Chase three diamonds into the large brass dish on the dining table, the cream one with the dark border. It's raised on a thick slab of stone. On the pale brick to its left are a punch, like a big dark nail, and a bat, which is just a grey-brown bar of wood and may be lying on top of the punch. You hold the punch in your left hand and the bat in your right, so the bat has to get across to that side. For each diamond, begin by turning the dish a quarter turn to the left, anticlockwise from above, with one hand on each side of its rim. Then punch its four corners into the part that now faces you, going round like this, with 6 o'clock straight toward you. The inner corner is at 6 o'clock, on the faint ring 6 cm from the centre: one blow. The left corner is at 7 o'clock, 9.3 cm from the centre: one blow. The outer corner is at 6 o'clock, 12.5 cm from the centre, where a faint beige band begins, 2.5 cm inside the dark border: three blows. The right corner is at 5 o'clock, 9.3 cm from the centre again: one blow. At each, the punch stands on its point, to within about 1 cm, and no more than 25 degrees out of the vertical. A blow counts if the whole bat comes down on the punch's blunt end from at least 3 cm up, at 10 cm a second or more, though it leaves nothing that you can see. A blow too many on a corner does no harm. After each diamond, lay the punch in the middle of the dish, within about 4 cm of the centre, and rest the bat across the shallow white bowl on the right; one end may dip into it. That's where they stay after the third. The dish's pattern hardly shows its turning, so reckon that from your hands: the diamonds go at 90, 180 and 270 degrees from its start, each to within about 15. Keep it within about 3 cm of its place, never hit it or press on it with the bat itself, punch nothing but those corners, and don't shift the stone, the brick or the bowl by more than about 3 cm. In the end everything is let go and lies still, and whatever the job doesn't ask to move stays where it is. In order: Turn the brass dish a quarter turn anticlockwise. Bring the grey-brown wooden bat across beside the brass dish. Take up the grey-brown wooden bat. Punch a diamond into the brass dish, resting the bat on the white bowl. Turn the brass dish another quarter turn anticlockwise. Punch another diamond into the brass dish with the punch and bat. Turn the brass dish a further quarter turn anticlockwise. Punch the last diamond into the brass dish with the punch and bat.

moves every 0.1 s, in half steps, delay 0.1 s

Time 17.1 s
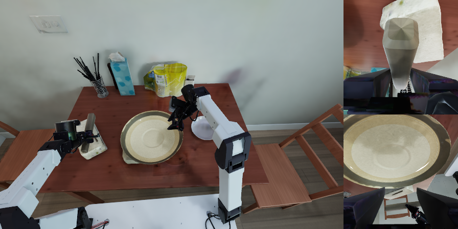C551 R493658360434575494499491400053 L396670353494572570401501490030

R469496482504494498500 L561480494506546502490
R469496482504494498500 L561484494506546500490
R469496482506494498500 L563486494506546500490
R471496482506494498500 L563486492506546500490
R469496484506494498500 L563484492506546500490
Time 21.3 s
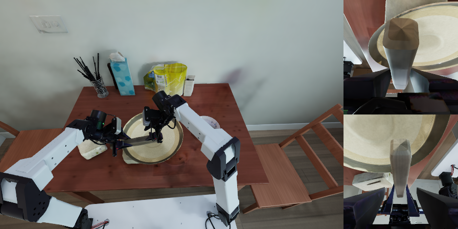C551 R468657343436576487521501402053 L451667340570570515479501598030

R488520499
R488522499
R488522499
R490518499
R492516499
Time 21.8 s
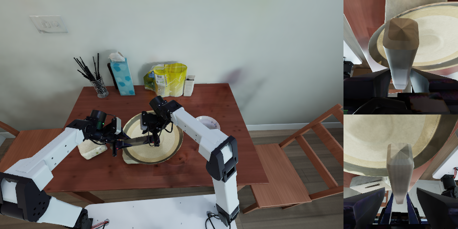C551 R466662343436576487521501402053 L451667340570570515478501598030

R494514500
R494514500
R494516498
R496516500
R498510500500500502460
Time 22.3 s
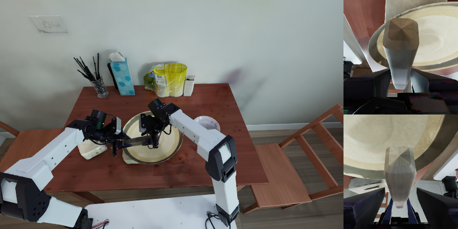C551 R464665343436576487521501402053 L451667340570570515478501598030

R500504500500500502460
R500500500500500502460
R500498498498500502469
R500498498498500502469
R500498498498500502469
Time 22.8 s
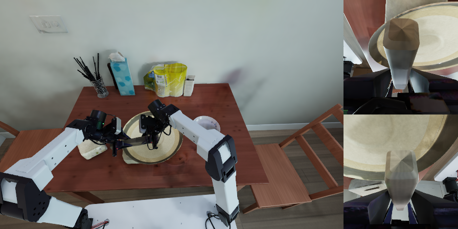C551 R464666343435575488520502402031 L451667340570570515478501598030

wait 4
L500500500502500500526
L500500500502500500526
L500504500500500500520
R498496500 L496512498
R498496502 L496510496
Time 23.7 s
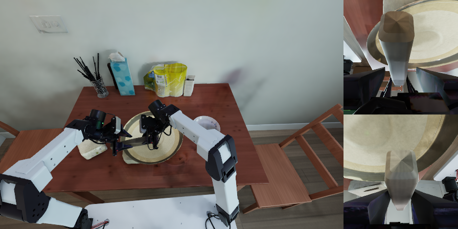C551 R464667343436576487520500402031 L452666341571569516479499598054

R496496502 L496508496
R498496502 L496506498
L478488497500500504500
L460472493
L444470498503510512500
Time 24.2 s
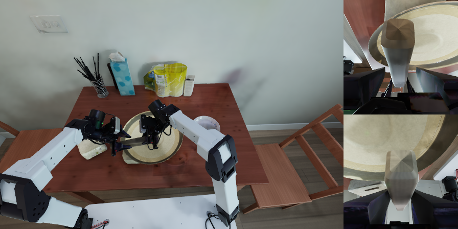C551 R464666343435575487520500402031 L449665341570570515478500598054

L436480504505520518500
L435500510506528526500
L439514512508532531500
R520490497498512500490 L439520516510534533500
R542482497498524502490 L437522516510534535500
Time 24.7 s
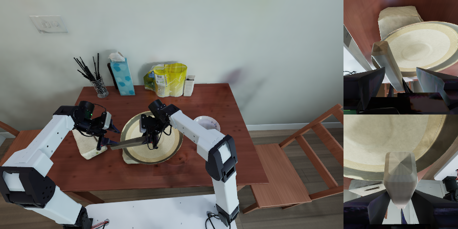C551 R465666343435575488519500402031 L435662344560580509495492600054

R560472502498536504490 L439524516510532533500
R566472508498542504490 L441524516510532533500
R570476509496546500490 L441524518508532533500
R572478507496546500490 L439524520508532533500
R572476509496546500490 L439528520508532531500
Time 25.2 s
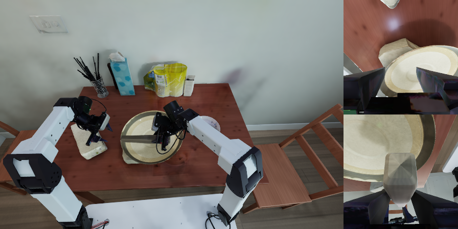C551 R481659341431573505489497401031 L419668350536593504526486596054

R572476509496546500490 L439530520508532531500
R572478509496546502490 L440530522508532531500
R574478509496546502490 L440532524510534533500
R574476509496546500490 L438534526510534533500
R572478507496544500490 L440534524508530531500
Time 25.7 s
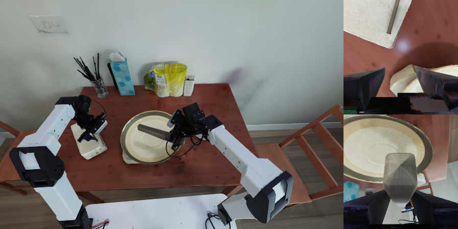C551 R496653341434571523460492409031 L406675355515599504549489586054

R548490505496530498490 L461524515505520520500
R540496507498526498490 L467522514505518518500
R538496506498524498490 L467524512505518518500
R540490507500524498490 L463522514505518518500
R530494506500518496490 L471516510503514514500
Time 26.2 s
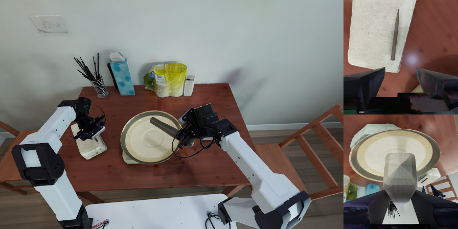C551 R507648341439571535441488420031 L396681360498600509565494576054

R518500505500512496490 L477514509501512510500
R512504507500508496490 L482516505499510510500
R509502509502506496490 L484514505499508508500
R509502509502506496490 L484512505499508508500
R508502507502506496490 L484512503501506508500
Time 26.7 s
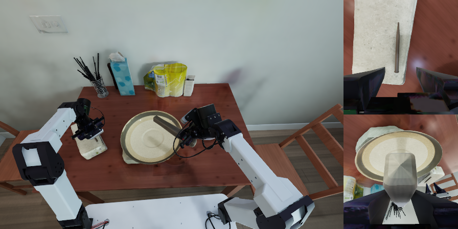C551 R508648341440571536438488422031 L392683362492599512571497570054

R508502507502504496490 L484514503499506508500
R506502506 L486510503499506508500
R504500504 L492506501500504506500
L496504498
L498504498
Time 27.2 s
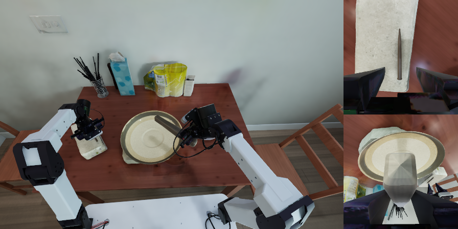C551 R509649342442572538437489423031 L390685362489599513573499568054

hold
L498502498
hold
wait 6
L500520500
L500538500500502500500
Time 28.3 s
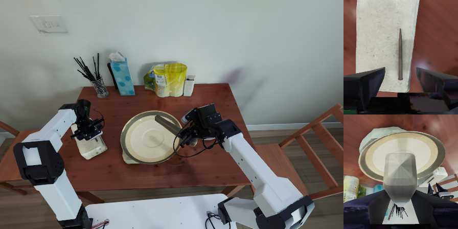C551 R509648342442572538437489423031 L390685362488599512574501568054

L498540502
L498530506
L500516506504502500460
L500506506502500500460
L505502508504500496461
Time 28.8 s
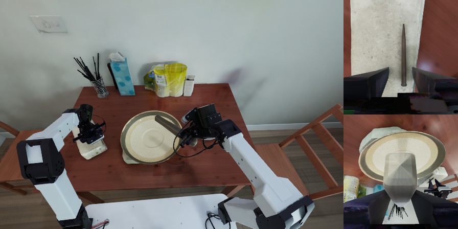C551 R509648342442572538437489423031 L389692361486598511574503567030

L507502509504500494480
L506502504502500496491
L506502504502500496491
L506502504502500496491
L508478499503494486491
L509454493502486476491
L511436485500478472491
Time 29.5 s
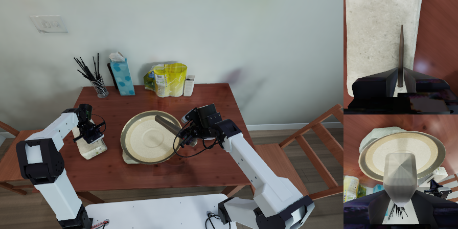C551 R509648342442572538437489423031 L390691362493599513573497568010

L515432479498474470492
L530442478496472468492
L539450479496470468492
L547458481496470468492
L549462485498470466492
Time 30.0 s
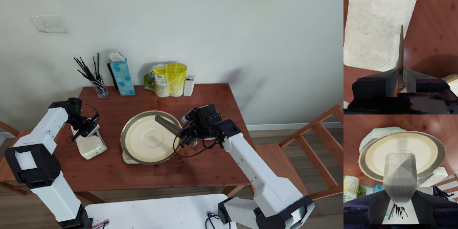C551 R509648342442572538437489423031 L399677359519597515552478582009

L551462487498472466492
L553464487498472466492
L553468487496470466492
L553468489496470466492
L553468493498470466492
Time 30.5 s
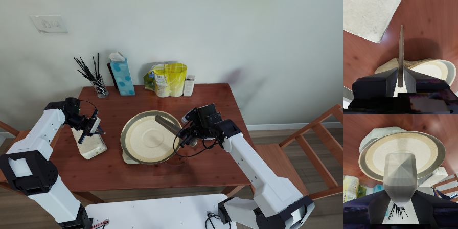C551 R509648342442572538437489423031 L411670357542588521525467591010

L553470493500470466492
L552472495500472466492
L552472497500472464492
L552476497500470464492
L552476497500470464492
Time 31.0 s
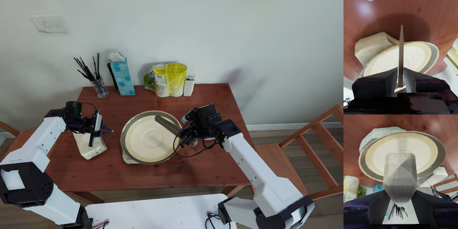C551 R509648342442572538437489423031 L423665355558576530498464593009

L552476499500470464492
L550478503502470464492
R486500499502500500490 L550478503502470466492
R474500498 L548478505502470464492
R464500500504502500490 L548478505502468464492
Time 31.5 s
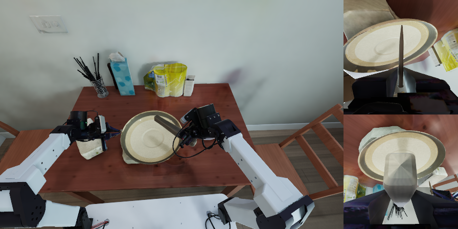C551 R508648342442572538437490423031 L436663353569558544468470590009

R462502502506504498490 L548478507502468464492
R460502503506504498490 L546478509502468464492
R458502505504504500490 L543480511502466464492
R458500505504504500490 L547482511504466464492
R458496505506504500490 L551484511504464464492
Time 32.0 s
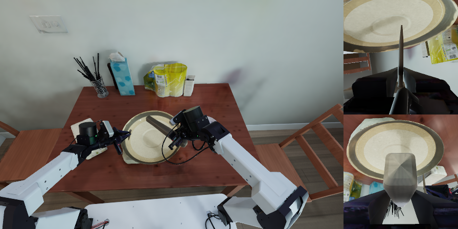C551 R498649341442571541437493423031 L450663351572539558444484581009

R458496505508504501490 L555488512506466466492
R460496505508504501490 L555488512506468468492
R474496504504504500490 L529484514507476478492
R480496505504504500490 L523486514507480484492
R480496505504504500490 L525492512507484488492
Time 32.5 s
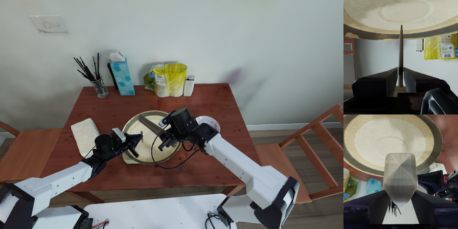C551 R489649341443570543437497422031 L463664351568525569429497570009

R478498505 L530498506505486490492
R482496505504504500490 L517492509505486490492
R486496505504504500490 L511490511507488492492
R490496505 L509490511506490494492
R492496505 L507490509506490496492
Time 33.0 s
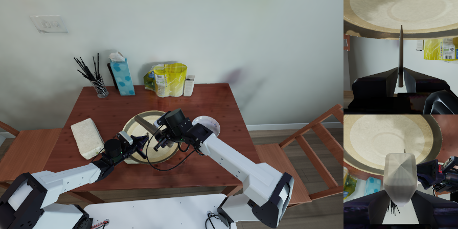C551 R485649341443569545437498423031 L471667350566521572426501567009

R492496503 L505490508504490496492
R490496503 L505490510504490494492
R490498503504504500490 L505490510504492494492
R492498505 L505488508506492494492
R496498506 L501486510506492496492
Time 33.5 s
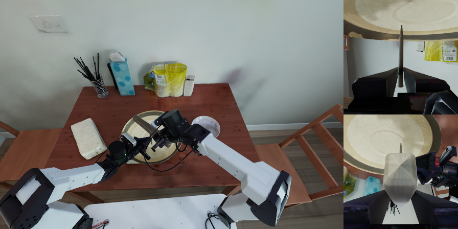C551 R483649341443569545436499423031 L474669349566521573425502567009

R498498504 L495484510506492496492
R500498504 L493484512504492498492
R500498504 L493484510504492498492
L493484510504492498492
L493482512506492496492
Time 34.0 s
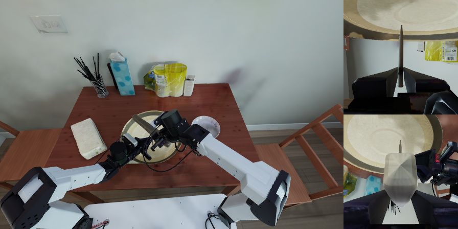C551 R483649342444568547436499424031 L474669350564520574425502566009

L495486510504494498492
L498490506
L498496502
hold
hold
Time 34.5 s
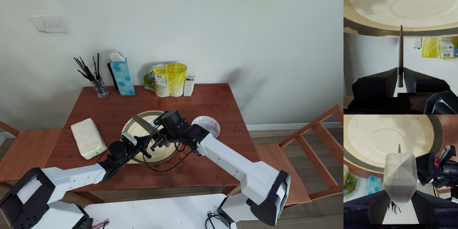C551 R483649342444568547435499424031 L474667351563518576423501564009

hold
R502520498502500502490 L500530498
R504538496504500504490 L502560496
R504538496504500504490 L500560494
R500544502502502502490 L500528498
R496556506498502498490 L500512500
R496572504494500494490 L500508500
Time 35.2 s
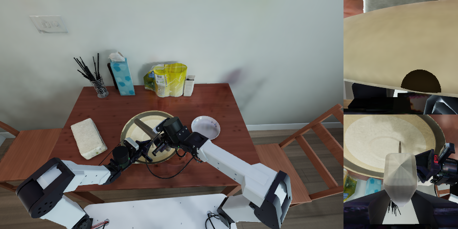C551 R483658341443567548435499424031 L474677350563519576423501564009

R496574502494500494490 L500506498
R498512502500500500490 L498508498
R506464496502500502490 L498508496
R505440490502500502490 L494490494
R497422490506500506490 L489472491
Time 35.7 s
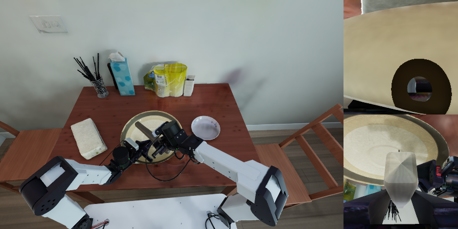C551 R482662341444568547435499424031 L474676350562518576422501563009

R473452478 L465468480
R454482467 L446480468
R454500469 L450492469
R471500480 L469506478
R485498491 L479518485
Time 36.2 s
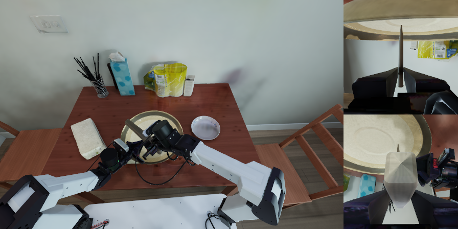C551 R473653335441565548436499423031 L464671345562518577422501562009

R494500496 L489530491
L498530498
R502530502496502496490 L502516500
R500560502494500494490 L500508498
R498580502493500491490 L498508496
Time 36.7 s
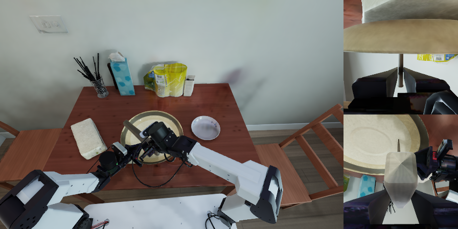C551 R472656335443567548435499424031 L463675345562517577422501563009

R496576504493500491490 L498508496
R498512504500500500490 L498508496
R506464498502500502490 L500508496
R517438491504500504490 L507488490
R519422489505500508490 L511470487
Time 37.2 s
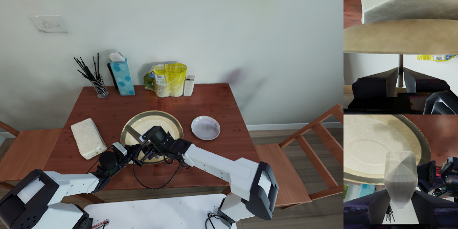C551 R472661335444568547435499424031 L463675344562517576422501563009

R538452472 L532468474
R555484457 L548474465
R561502452 L553480461
R549504463 L540488475
R536504474 L529500484500494496492
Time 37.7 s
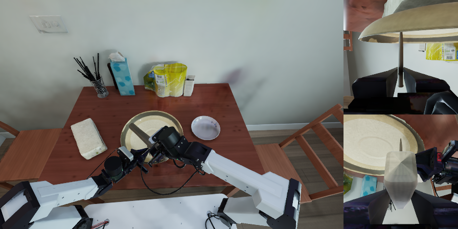C551 R482651327441565548435498424031 L473671335564520574424500566009

R519506487 L514514495500496496492
R508506495 L504520502502496494492
R500534498498500496490 L500508506504496494492
R500564500495500492490 L498506502
R498576502495500492490 L498506500
